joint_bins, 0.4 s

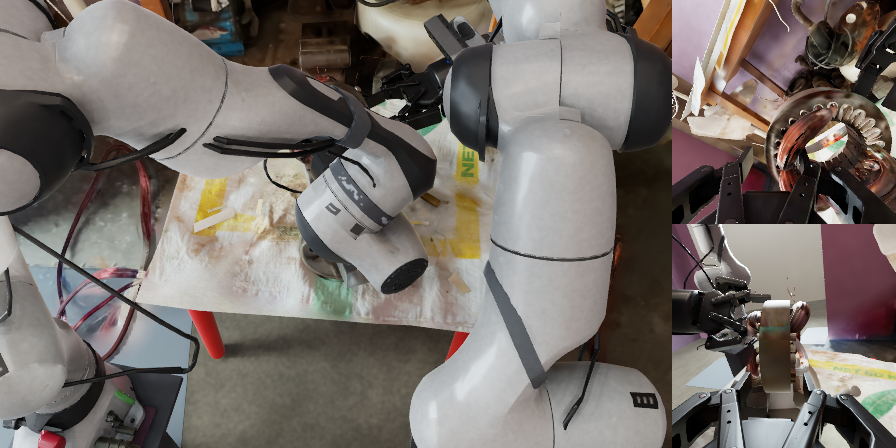R joints 13 39 -16 -94 64 74 -135, 518 -61 206, -49 83 -27, 87 47 -14, 64. L joints -45 9 -18 -136 81 93 -96, 439 38 257, 82 54 -17, 23 -60 -76, 58. Camera -225 -139 993, 54 11 -83, 19 -98 0

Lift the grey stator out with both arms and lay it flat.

129 127 129 126 129 130 128 186 132 130 132 128 134 132 126 168
